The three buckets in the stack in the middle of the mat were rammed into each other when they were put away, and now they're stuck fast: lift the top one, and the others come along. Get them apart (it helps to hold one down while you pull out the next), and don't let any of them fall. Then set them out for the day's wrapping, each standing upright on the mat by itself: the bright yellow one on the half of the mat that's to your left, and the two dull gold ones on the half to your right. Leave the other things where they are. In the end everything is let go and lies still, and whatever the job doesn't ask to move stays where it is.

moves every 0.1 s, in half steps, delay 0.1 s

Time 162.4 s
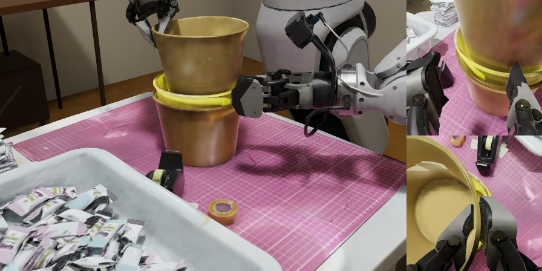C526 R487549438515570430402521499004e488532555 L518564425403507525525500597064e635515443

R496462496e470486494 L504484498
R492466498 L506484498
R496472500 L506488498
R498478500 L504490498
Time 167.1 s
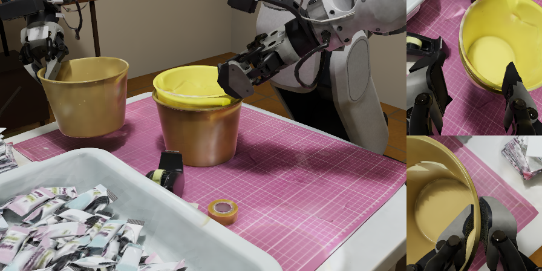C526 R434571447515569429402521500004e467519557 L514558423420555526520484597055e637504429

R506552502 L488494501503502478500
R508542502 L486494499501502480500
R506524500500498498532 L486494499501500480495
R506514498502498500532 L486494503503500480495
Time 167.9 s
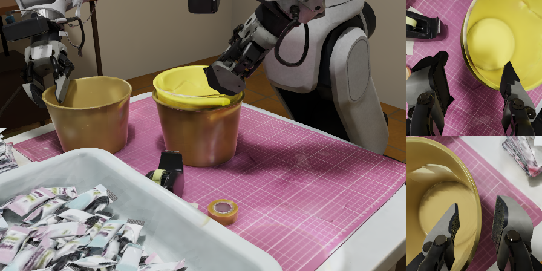C526 R435578447515569429402521500035e468520555 L510558423442577527513476596051e624507422

R490438501 L486496501503500482500
R490428501 L488496501501500482500
R492444500 L490496503501502486500
R519460509490498503500 L490496501501500488495
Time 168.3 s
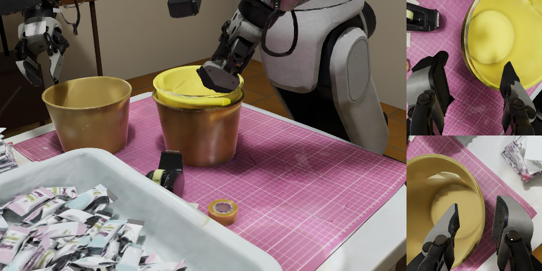C526 R433566447515569429402521500035e467519558 L508558422452583528510474596051e616509419

R547470521482496503500 L494500500501500486495
R558478529482494503500e534526562 L492498502501502488500
R562494531482494501505e539526562 L492498502501500488500e475480475
R568502528480494501505 L494498502501500488500e476474471
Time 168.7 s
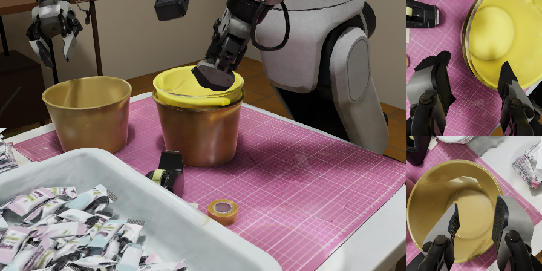C526 R441559450516560422402518494036e470521567 L506558422460587528507472596046e610509417

R574512534480494503500 L498500496499502488500
R549510525488496501500 L498500498500500492500
R551512525488496501500 L496498502502500492500
R559504523480496503500 L498500502501500490500e481474479
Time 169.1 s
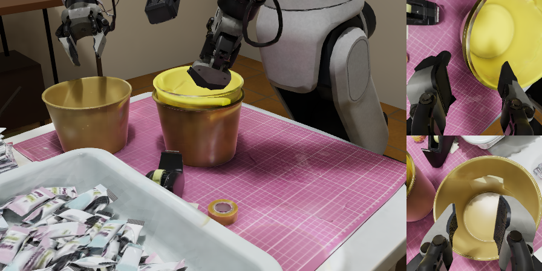C526 R453558455517548414402515489039e478524579 L506558422467590529505471596046e605505413

R578512532480492501500 L494498502501500490500e478468473
R553512525490494501500 L500500496500502492500
R551512521488496501507 L500500498500502492500
R559508521478496503507 L498500502501500490500
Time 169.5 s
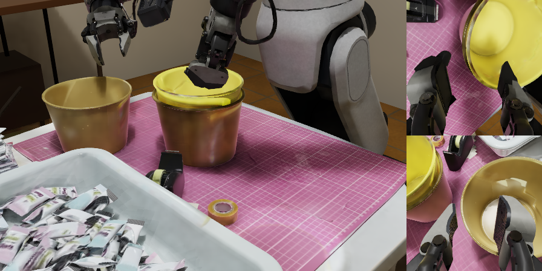C526 R464559459519539410402512484041e483525587 L505557422471591529503471596046e602501410

R578520528478492501500 L494498502501500490500e477474481
R549518521490496499500 Le487468479
R545522514488496499509e533508510 L502500496498502494495
R549520509482494503509e536512506 L502500498500500492495
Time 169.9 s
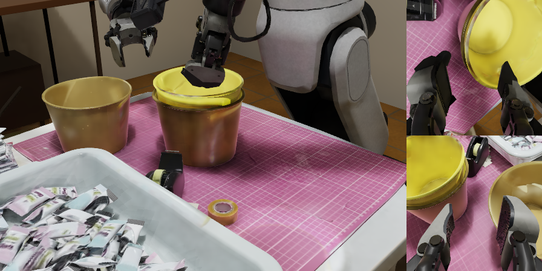C526 R474561462521527406402507480047e490526592 L504557422475592530502470595045e598498408

R555530513484494499506 L498500502502500492500
R543524510486496499500 L498498502502500494500e485474485
R534526506490498499509 L498500502e487468483
R526522503492498498509 L502500494498500494500
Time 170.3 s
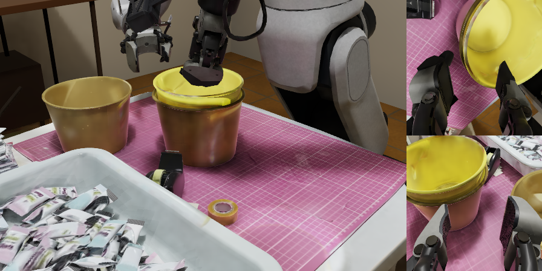C526 R483565464524515404403502476057e495528592 L503557422479593530501469595042e596496407

R522520501494498500506
R518518501494498500500
R516514501 L500500504502502496500e491478490
R514514499496498500500 Le489472487
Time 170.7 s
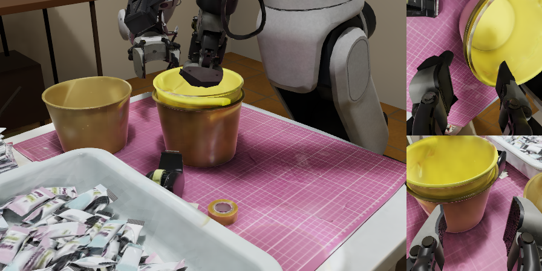C526 R486568464525511404403501475063e496529591 L503557422481593531500468595042e595493405

R514510499494498500500 L502500494
R514512499 L502500498500498496500
R512510499498500500500
R508506500 Le494480492
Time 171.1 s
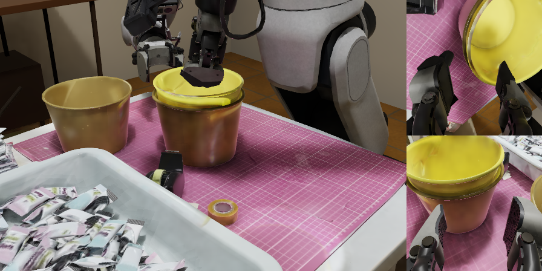C526 R488569464526508404403499474063e497529591 L503557421483594530499470595042e594491404

R506506502 Le496480492
R504504502 L502500496
R504504502
R504504502
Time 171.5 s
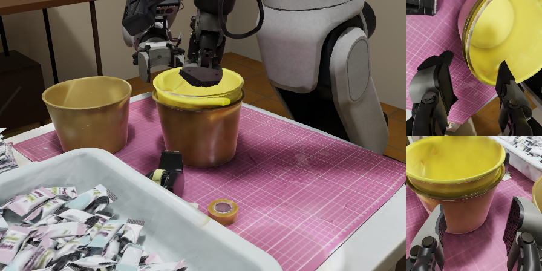C526 R488569464526507404403499474063e497529590 L503557422483594530499469595042e593489404

R504504502
R504504500
hold
hold
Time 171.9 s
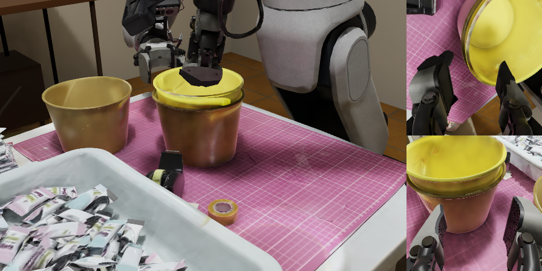C526 R488570464526508404403499474063e497529590 L503557422483594530499469595042e592489404

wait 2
R501498488 L498522502
R501496478 L494544506
R503496474 L497556514
R503498476 L499554514
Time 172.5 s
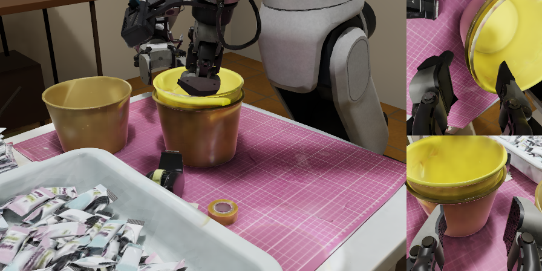C526 R489569462526507404403499474063e497530589 L502562422482594530499470595042e592490404

R503500482 L501544512500502500487
R501498486 L503538510500502500487
R501500488 L502522508500502500464
R501500488 L502510506502500498470
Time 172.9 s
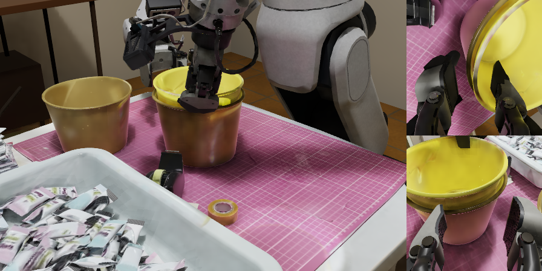C526 R489569458526507404403499474063e498531586 L502570423482594530499470595024e590493406

R501500488 L498502504502500500484e494490496
R501500488 L498500502500502500495e496488494
R502504492 L500500504500502500495
R502508494 L500500508500502500495
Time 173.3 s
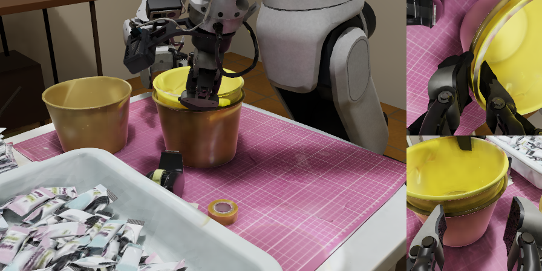C526 R490569457526507404403499474063e498532584 L502571423483594529499470595006e590492405

R502512496 L501498510
R502514496 L501496510
R502514498 L499488512
R502516500 L499482512
